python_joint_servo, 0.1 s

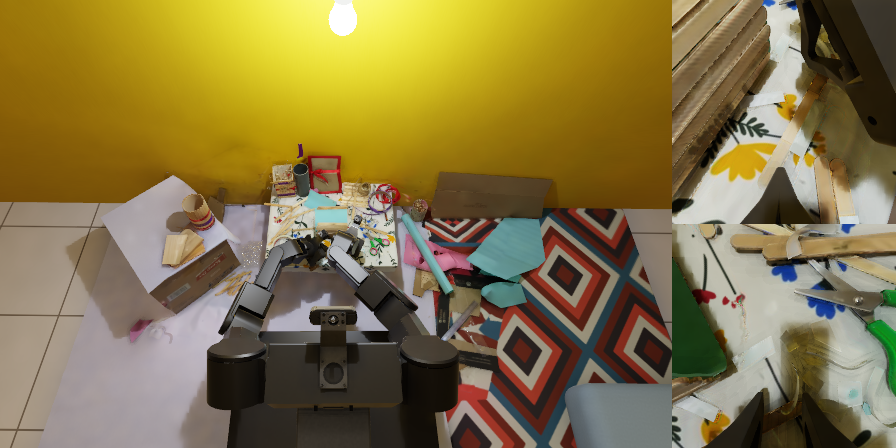R joints -36 -2 49 -63 -24 -70 64, 520 -67 21, 40 -21 -89, -44 -90 1, 22. L joints 29 -11 -28 63 17 -43 -34, 503 29 13, 36 -66 -66, -88 -48 0, 0. Camera -115 -2 1321, 49 0 -87, 0 -100 1
right.servo_j([-0.626, -0.030, 0.851, -1.101, -0.418, -1.223, 1.122])
right.gripper.move(0.022)
left.servo_j([0.499, -0.193, -0.485, 1.098, 0.296, -0.749, -0.599])
left.gripper.move(0.000)

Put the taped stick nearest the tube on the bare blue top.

right.gripper.move(0.023)
left.servo_j([0.497, -0.196, -0.483, 1.100, 0.294, -0.740, -0.606])
